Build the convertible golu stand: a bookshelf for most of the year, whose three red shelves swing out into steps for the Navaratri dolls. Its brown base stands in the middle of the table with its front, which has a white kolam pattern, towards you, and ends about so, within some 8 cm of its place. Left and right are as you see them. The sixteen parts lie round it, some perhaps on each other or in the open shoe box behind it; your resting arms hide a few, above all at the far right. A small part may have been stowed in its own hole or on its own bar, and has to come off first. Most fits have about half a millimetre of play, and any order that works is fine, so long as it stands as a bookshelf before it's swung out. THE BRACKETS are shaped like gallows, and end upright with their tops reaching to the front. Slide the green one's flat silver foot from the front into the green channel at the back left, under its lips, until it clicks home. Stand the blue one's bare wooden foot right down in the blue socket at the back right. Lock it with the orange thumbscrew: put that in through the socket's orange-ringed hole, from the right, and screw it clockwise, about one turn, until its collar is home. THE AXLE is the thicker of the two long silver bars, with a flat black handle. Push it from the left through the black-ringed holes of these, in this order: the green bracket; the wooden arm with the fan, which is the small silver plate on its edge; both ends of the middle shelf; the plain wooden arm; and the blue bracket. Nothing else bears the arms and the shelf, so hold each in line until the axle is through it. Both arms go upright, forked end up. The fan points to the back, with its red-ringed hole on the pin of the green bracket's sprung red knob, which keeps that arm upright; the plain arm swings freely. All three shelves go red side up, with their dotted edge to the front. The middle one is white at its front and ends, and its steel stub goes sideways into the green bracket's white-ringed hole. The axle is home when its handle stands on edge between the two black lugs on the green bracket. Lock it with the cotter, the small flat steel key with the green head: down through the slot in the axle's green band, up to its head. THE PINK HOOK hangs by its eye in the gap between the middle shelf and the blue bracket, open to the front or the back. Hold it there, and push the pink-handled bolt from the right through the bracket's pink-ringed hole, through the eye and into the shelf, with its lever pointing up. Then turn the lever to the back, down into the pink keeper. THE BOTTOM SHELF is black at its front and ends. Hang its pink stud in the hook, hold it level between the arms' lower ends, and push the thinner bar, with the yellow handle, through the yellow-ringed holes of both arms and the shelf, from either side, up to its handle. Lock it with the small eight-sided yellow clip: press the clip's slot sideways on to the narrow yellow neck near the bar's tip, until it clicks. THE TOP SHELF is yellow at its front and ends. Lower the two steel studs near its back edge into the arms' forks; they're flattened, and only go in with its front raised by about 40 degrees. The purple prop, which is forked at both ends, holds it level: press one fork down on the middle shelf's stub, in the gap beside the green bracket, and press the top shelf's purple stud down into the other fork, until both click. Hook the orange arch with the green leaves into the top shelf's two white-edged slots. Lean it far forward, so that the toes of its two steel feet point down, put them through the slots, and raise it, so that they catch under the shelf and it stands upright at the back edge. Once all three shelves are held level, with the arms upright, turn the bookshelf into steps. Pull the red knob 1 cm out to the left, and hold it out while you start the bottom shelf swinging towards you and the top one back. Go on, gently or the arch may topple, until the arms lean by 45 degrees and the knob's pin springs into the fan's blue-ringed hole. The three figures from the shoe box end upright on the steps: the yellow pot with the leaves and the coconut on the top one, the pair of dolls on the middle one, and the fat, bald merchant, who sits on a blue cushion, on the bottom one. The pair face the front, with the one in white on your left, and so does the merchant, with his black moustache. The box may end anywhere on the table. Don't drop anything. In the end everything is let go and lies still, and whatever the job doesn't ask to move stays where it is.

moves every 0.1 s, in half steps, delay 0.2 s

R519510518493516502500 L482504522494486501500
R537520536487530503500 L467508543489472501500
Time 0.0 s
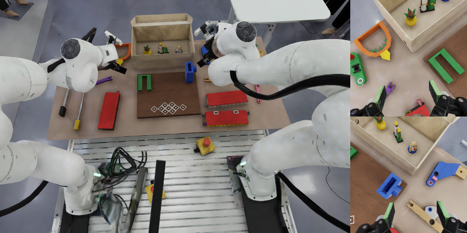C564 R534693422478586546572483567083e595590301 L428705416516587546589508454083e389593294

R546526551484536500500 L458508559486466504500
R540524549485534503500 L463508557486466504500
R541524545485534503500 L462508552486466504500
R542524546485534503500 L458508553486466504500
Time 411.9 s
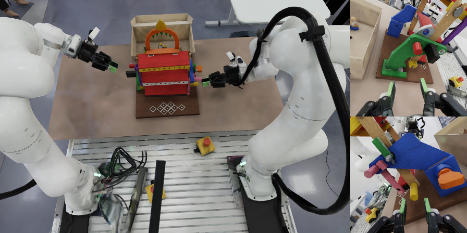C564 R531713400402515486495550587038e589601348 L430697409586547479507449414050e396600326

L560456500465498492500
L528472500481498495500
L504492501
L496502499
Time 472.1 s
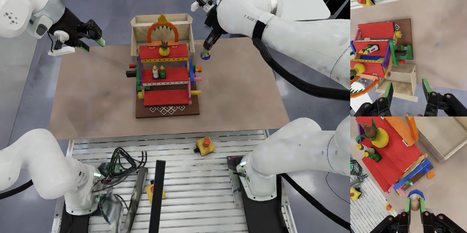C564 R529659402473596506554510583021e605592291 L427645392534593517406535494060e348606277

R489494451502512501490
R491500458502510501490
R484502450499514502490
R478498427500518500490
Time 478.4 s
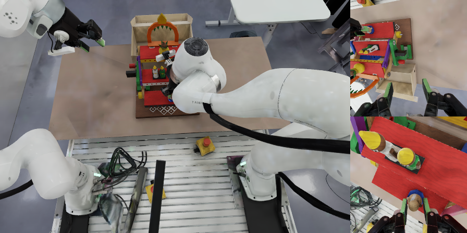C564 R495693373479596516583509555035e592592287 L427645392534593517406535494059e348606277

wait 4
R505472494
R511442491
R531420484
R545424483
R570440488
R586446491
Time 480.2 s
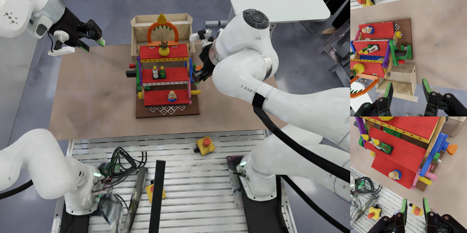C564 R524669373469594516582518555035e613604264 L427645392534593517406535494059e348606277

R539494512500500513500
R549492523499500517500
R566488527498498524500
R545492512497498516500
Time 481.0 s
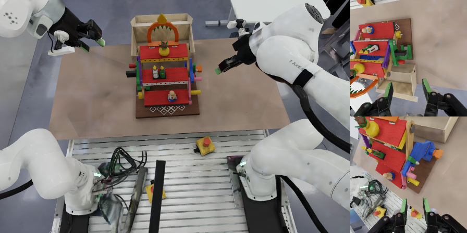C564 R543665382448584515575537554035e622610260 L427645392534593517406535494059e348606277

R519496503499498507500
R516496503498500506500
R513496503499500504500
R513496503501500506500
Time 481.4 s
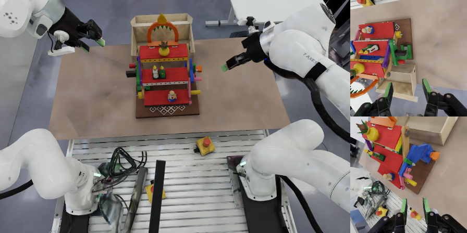C564 R549664384443581514573542554035e623611260 L427645392534593517406535494059e348606277

R513496503499500507500
R514496502499498507500
R508498499
R503498500
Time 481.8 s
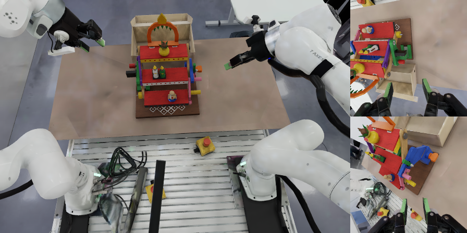C564 R551664385440578514571545554035e624612259 L427645392534593517406535494059e348606277

hold
hold
hold
hold
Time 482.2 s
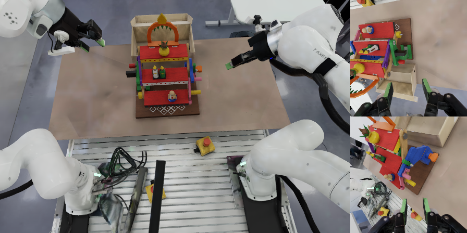C564 R552663385439578514570546555035e624612260 L427645392534593517406535494059e348606277

hold
hold
hold
hold
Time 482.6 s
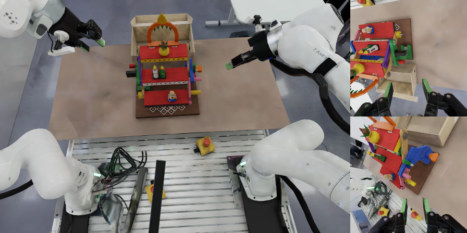C564 R552663385439578514570546555035e624612260 L427645392534593517406535494059e348606277

hold
hold
hold
hold
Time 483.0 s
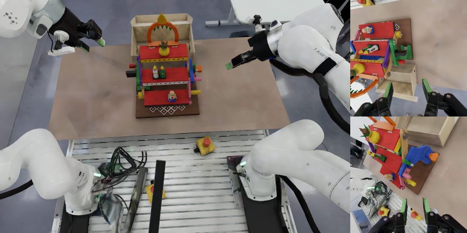C564 R552663385439578514570546555035e624612260 L427645392534593517406535494059e348606277

hold
hold
hold
hold
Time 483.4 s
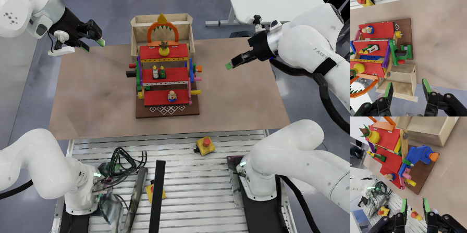C564 R552663385439578514570546555035e624612260 L427645392534593517406535494059e348606277

done
